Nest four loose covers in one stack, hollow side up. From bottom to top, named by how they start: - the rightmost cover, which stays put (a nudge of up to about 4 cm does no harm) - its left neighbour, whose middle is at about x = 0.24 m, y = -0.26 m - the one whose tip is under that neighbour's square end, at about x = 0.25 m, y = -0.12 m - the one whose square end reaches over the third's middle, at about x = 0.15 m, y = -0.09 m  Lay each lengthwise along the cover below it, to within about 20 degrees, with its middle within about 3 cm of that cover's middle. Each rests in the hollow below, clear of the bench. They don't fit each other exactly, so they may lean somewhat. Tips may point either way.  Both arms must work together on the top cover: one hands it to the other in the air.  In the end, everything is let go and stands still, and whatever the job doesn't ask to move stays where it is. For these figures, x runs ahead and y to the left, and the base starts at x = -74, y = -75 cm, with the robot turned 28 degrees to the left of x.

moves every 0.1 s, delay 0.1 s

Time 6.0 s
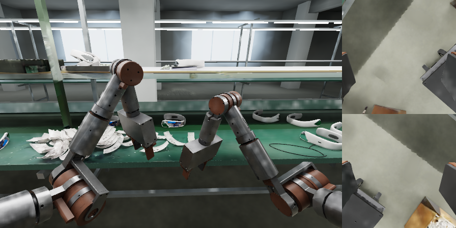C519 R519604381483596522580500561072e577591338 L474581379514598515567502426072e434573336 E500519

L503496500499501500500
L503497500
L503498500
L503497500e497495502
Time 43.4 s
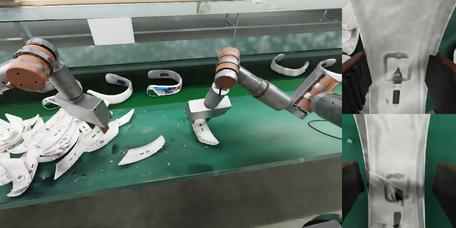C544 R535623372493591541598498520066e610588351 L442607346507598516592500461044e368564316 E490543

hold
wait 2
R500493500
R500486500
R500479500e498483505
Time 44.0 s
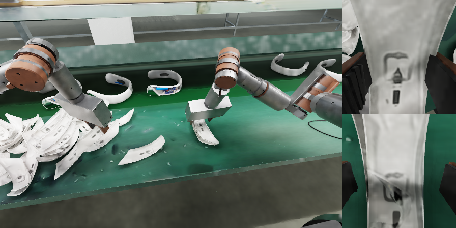C544 R535622372494591541598498520072e610587351 L442607346507598516592500461044e368564316 E490543

R500472500e497479506
R501466494
R502464488
R502463484
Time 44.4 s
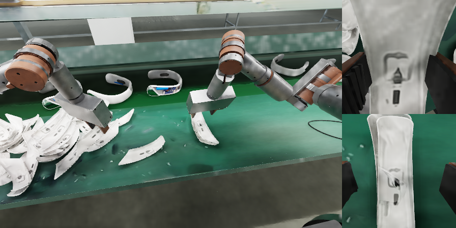C544 R536610370494591540598497519072e608580353 L442607346507598516592500461044e368564316 E490543

R502462483
R501469486e498467505
R500477490e503467504
R502487496
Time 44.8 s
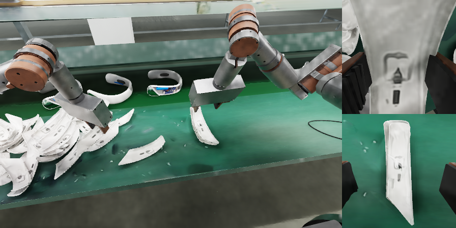C544 R536597363493591541598498520072e605570355 L442607346507598516592500461044e368564316 E490543

R500495499
hold
hold
L503499503500499500500e504499501
L511498512500495499500e512500504
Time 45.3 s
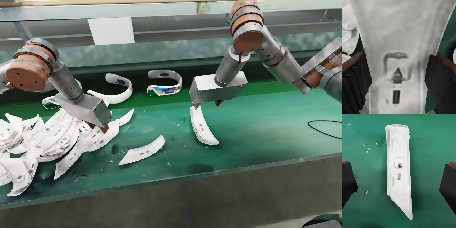C544 R536594363493591541598498520072e605566355 L442607346507598516592500461044e370564317 E490543

L522497522501491497500e522501506
L532496529502487495500e532502508
L539495534502483494500e540502508
L544496536502481494500e548502507
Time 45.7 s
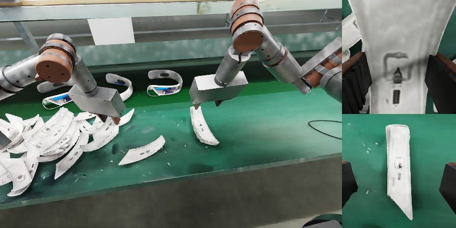C544 R536594363493591541598498520072e605566355 L452607356509598520597496477044e379565319 E490543

L546497535501480494500e553501505
L547499531501480495500e555499502
L546501526500480496500e556498498
L543503520500481497500e554497495
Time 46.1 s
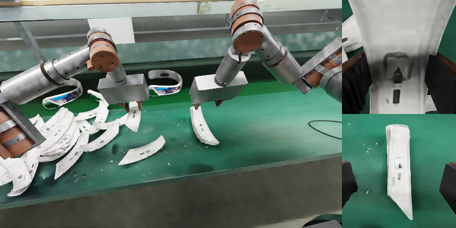C544 R536594363493591541598498520072e605566355 L471606371510596525599488507044e401565320 E490543

L538505513500483497500e549497493
L533507507499486498500e543497491
L526507503499488500500e537496491
L519505501500491500500e528496492
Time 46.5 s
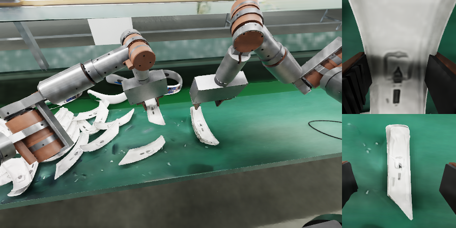C544 R536594363493591541598498520072e605566355 L487609377505596527593485534044e421564317 E490543

L512503500500495500500e516498495
L504501499e507498498
hold
hold
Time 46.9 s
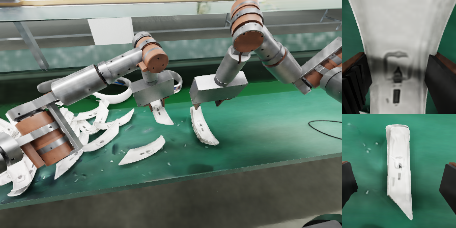C544 R536594363493591541598498520072e604566355 L490610377504596527591485538044e427563316 E490543

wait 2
R491502501502499500500e493500500
R467508501507497499500e472500498
R441513498514495497500e447498494
R425514494519492497500e433496488
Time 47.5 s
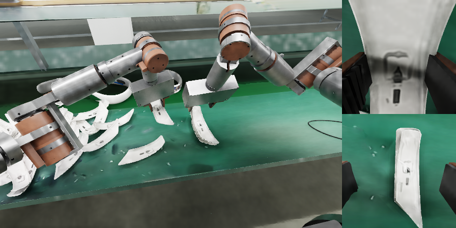C544 R527597363493588548597495522072e597566354 L490610377504596527591485538044e427563315 E490543

R422509489522489497500e432495483
R432503486521489498500e441495481
R456500488514492499500e462496486
R483499494506497500500e485498494
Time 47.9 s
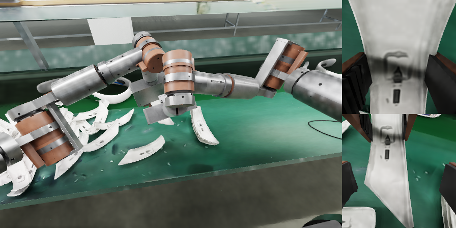C544 R498600359487570570593485532072e573565349 L490610377504596527591485538044e427563315 E490543

R497499499
hold
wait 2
R500504503
R500508506
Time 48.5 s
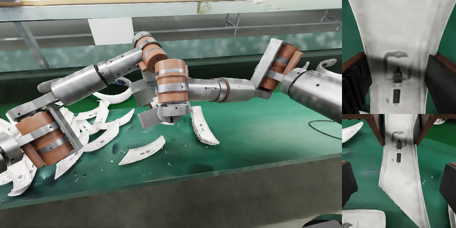C544 R495600359486568572593484533072e570565347 L490610377505596527591485538044e427563315 E490543

R500506505
R500506505
R500507506
R500507506500499500500
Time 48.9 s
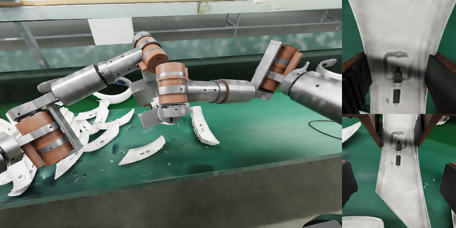C544 R495603361486568572593484533072e571566348 L490610377505596527591485538044e427563315 E490543

R500506505
R501506505
R500505505
R500503503
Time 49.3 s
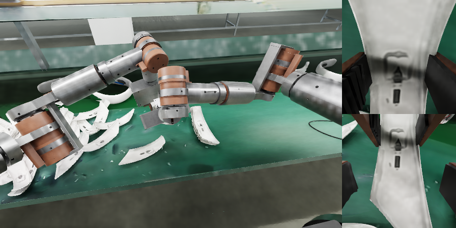C544 R495605363485568572593484534072e573567348 L490610377505596527591485538044e427563315 E490543

R500502503
R500503503500500501500
R500503503
R500503503
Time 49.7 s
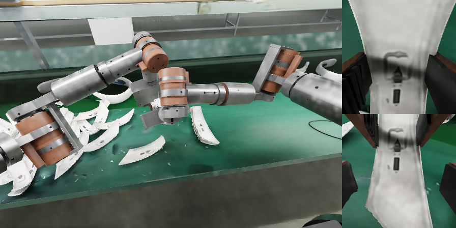C544 R495607365485567572593485533072e574568349 L490610377505596527591485538044e427563315 E490543

R499502503
R499502503
R500502503
R500502502
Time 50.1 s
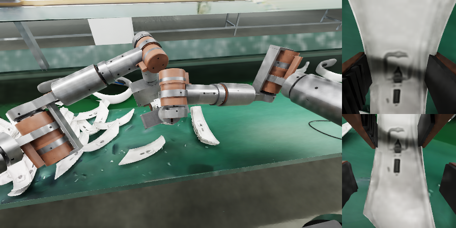C544 R495608366485567572593485533072e574569349 L490610377505596527591485538044e427563315 E490543

R500502502
R500501502
R500501501
R500501501
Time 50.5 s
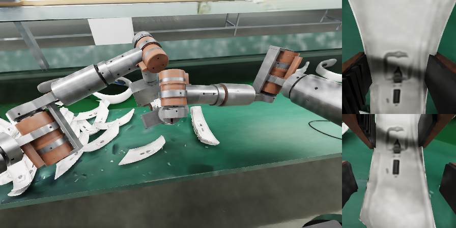C544 R494609366485567572593485533072e575569349 L490610377505596527591485538044e427563315 E490543

R500501502
R499501502
R499501502
R500501502
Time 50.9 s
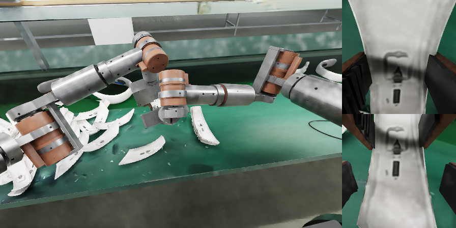C544 R494609367485567572593485533072e575570349 L490610377505596527591485538044e427563315 E490543

R500502502
R500502502
hold
R500500501500500500495
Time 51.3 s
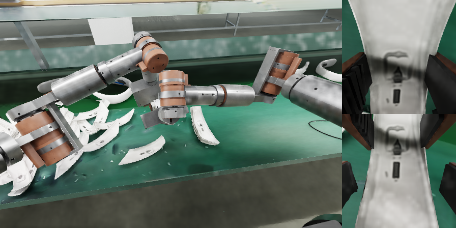C544 R494610368485567572593485533072e575570349 L490610377505596527591485538044e427563315 E490543

R500500501500500500495
R500500500500500500493
R500500500500500500493
R500499500500500500493
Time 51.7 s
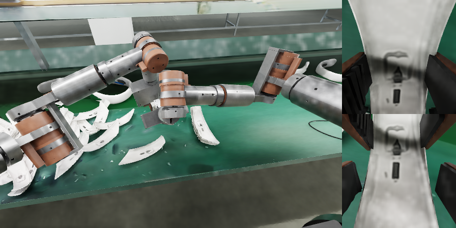C544 R494610368485567572593485533063e575570349 L490610377505596527591485538044e427563315 E490543

R500499500500500500493
R500500500500500500493
R500500500500500500493
R500499500500500500493
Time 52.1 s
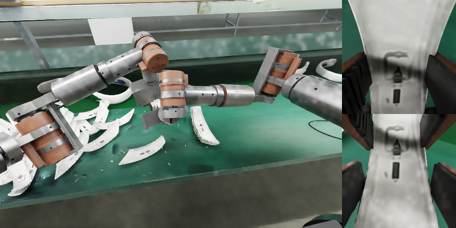C544 R494610368485567572593485533053e575570349 L490610377505596527591485538044e427563315 E490543

R500499500500500500493
R500500500500500500493
R500500500500500500493
R500500500500500500493
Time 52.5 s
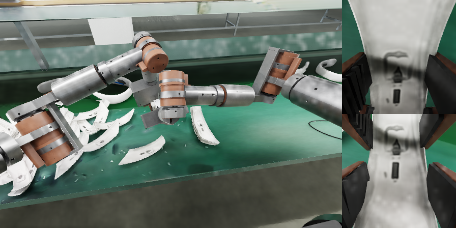C544 R494610368485567572593485533047e575570349 L490610377504596527591485538044e427563315 E490543

R500499500500500500495
R500499500500500500507
hold
hold
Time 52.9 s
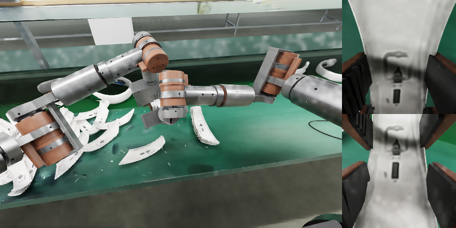C544 R494610368485567572593485533046e575570349 L490610377504596527591485538044e427563315 E490543

hold
hold
L500500500500500500528
L500500500500500500528
L500499500500500500511
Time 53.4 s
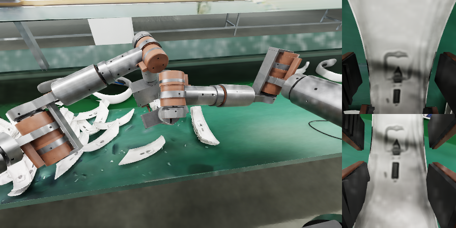C544 R494610368485567572593485533046e575570349 L490610377504596527591485538071e427563315 E490543

L500499501
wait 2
L500491497
L499482495
L493471494501500497500
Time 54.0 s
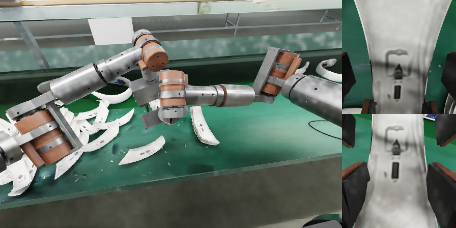C544 R494610368485567572593485533046e575570349 L490606376504596527592485538071e425563316 E490543

L487465493503500494500e480507506
L476466496505500489500e464521508
L471471496505500485500
L473479499504500488500
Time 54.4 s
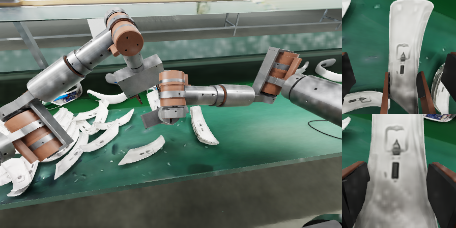C544 R494610368485567572593485533046e575570349 L482591373519592533588469536071e415566318 E490543

L480485500503500491500
L489492500502500495500
L496498500
Le504502499
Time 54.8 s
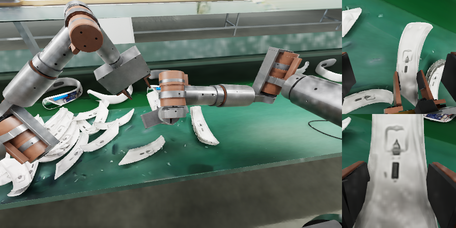C544 R494610368485567572593485533046e575570349 L476587373526590536585461535071e405571319 E490543

Le505502499
hold
hold
hold
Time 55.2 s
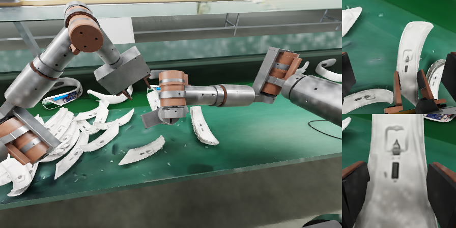C544 R494610368485567572593485533046e577569350 L476588373526590536585461535071e406572319 E490543

R504499500e505496502
R516496500501500503500e517487507
R532493499501501506500e534476513
R548493496499503507500e547467514
R561496493498504507500e555462512
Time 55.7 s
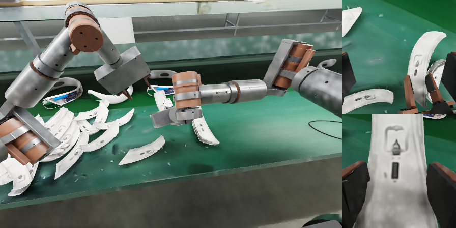C544 R504610367482567572594491532046e585564352 L476588373526590536585461535071e406572319 E490543

R569500489496505505500e558461507
R569503486495506504500e554465502
R558504486496506503500e544473498
R538503491497504501500e527484498
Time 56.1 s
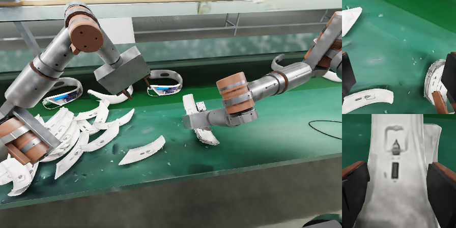C544 R531611361482570569597501524046e606550355 L476588373526590536585461535071e406572319 E490543

R515500497e511493499
R503499500
hold
hold
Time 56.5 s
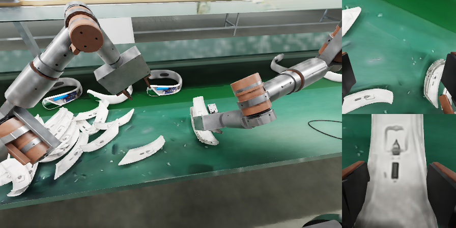C544 R538611360484572568598501522046e612546354 L476588373526590536585461535071e406572319 E490543

hold
R500504500
R500509500
R500512500
R500514500e496498500
R500515499e495496500
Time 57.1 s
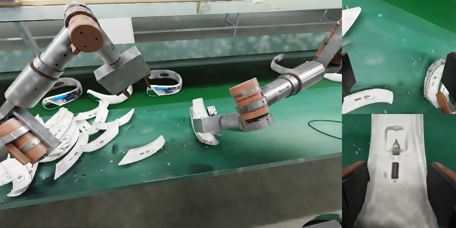C544 R538615359483571568597502522046e612548355 L476588373526590536585461535071e406572319 E490543

R500507500
R500508500
R500511500
R501509499
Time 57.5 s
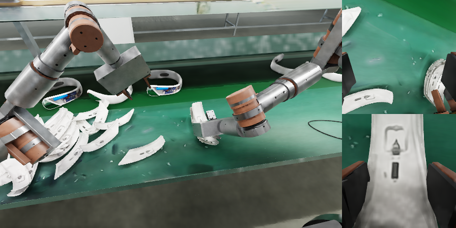C544 R538619359483571568597502522046e610547355 L476588373526590536585461535071e406572319 E490543

R501505499e496491499
R500502500500500500526e497490499
R500499502501500500526
R500500500500500500509
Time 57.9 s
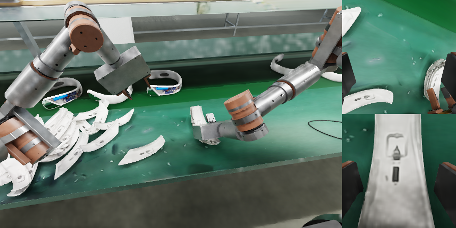C544 R538621359483571568597502522067e609547355 L476588373526590536585461535071e406572319 E490543

hold
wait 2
R500492500
R500484500
R499474500
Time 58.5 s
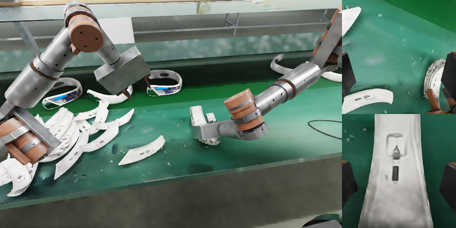C544 R538619359483572568598502522072e610544354 L476588373526590536585461535071e406572319 E490543

R500468499e504468494
R501462494e504462491
R502456490
R502463490
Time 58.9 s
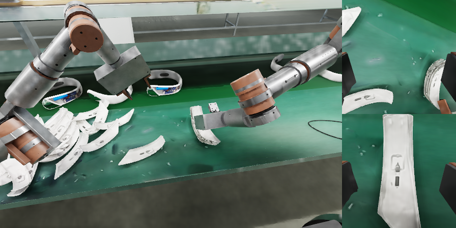C544 R538606357484572568598501522072e611534352 L476588373526590536585461535071e406572319 E490543

R502471493
R501485496e502483494
R499495499e500490496
hold
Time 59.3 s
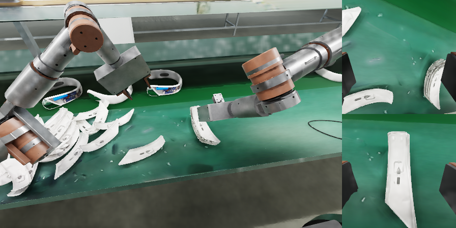C544 R539597355483571568597502522072e612526349 L476588373526590536585461535071e406572319 E490543

hold
hold
hold
hold
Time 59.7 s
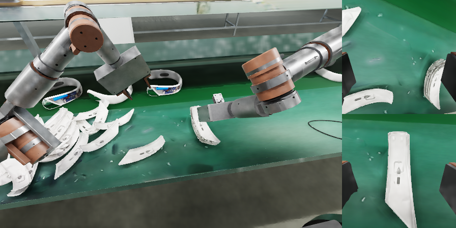C544 R539597355483571568597502522072e612525349 L476588373526590536585461535071e406572319 E490543

hold
hold
hold
hold
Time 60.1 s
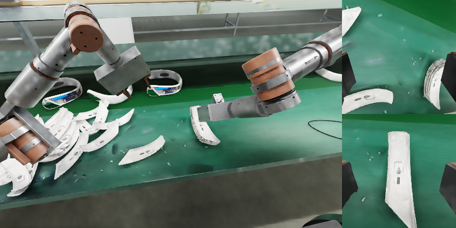C544 R539597355483571568597502522072e612525349 L476588373526590536585461535071e406572319 E490543

hold
hold
hold
hold
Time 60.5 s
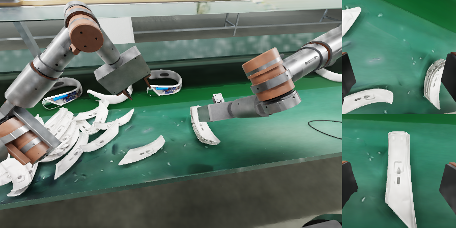C544 R539597355483571568597502522072e612525349 L476588373526590536585461535071e406572319 E490543

done
